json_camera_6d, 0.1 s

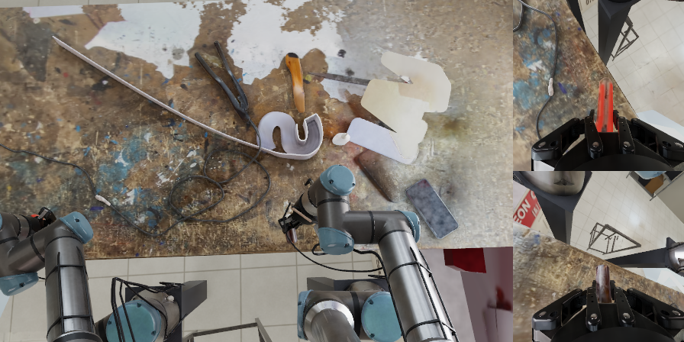R 95 160 1270, -31 45 84, -86 26 -45, 30. L -586 174 1250, 0 19 98, -51 85 -16, 42. Camera 1333, 0 -19 -98
{"right": {"position": [0.095, 0.160, 1.270], "rotation": [0.419, 0.853, -0.310, -0.855, 0.256, -0.451], "gripper": 0.030}, "left": {"position": [-0.586, 0.174, 1.250], "rotation": [0.860, 0.501, -0.093, -0.510, 0.845, -0.161], "gripper": 0.042}}

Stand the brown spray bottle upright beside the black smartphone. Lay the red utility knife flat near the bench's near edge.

{"right": {"position": [0.099, 0.154, 1.251], "rotation": [0.670, 0.739, 0.071, -0.566, 0.570, -0.596], "gripper": 0.000}, "left": {"position": [-0.580, 0.174, 1.246], "rotation": [0.861, 0.500, -0.093, -0.508, 0.846, -0.161], "gripper": 0.001}}
